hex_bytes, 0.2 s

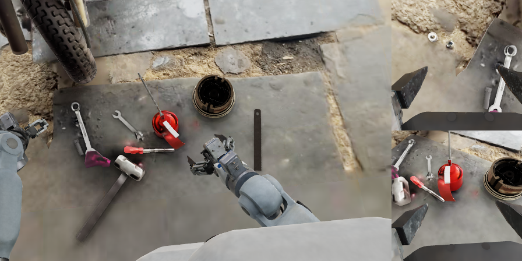R 16 1028 238, -45 70 56, 78 -1 62, 101. L -512 1070 289, -21 90 39, 82 -6 58, 101. Camera 1192, 0 96 27, 100 0 0

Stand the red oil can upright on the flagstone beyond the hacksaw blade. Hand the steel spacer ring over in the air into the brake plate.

84176D8D186C7F17AD00087F71B8FB8807C3757000
